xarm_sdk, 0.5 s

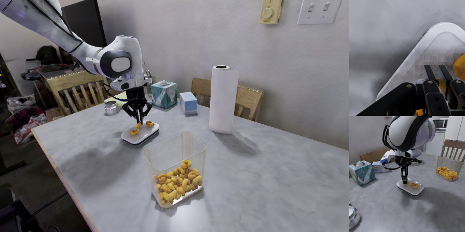R 659 154 62, 0 0 -100, 68 -74 0, 12. Camera 289 -425 440, 63 61 -48, 68 -73 -5
arm.set_servo_cartesian([659.2, 154.1, 62.0, -179.9, 0.3, 42.7])
arm.set_gripper_position(115)

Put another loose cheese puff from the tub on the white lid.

arm.set_servo_cartesian([660.3, 153.5, 63.9, -179.7, 0.1, 43.3])
arm.set_gripper_position(109)
